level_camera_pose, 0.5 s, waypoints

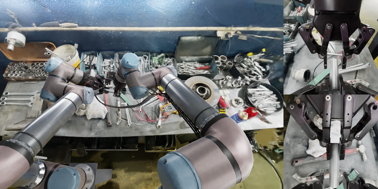R -142 781 412, -34 94 0, 1 0 100, 37. L -195 769 414, 64 77 0, 0 -1 -100, 19. Camera 973, 2 89 45, 100 -2 0
R464695353466594500501500600037 L451692353564577500500499400019

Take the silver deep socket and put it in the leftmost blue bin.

R469689354469595499492499600038 L448691354564577500500500400000
